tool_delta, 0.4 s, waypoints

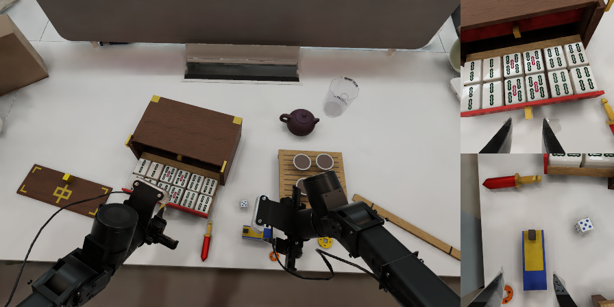R 91 675 136, -58 81 6, 19 6 98, 43. L -163 638 174, 23 71 66, 90 11 -43, 25. Camera 750, 0 90 44, 100 0 0

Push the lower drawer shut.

R496501501498492490501 L496493494503503480499
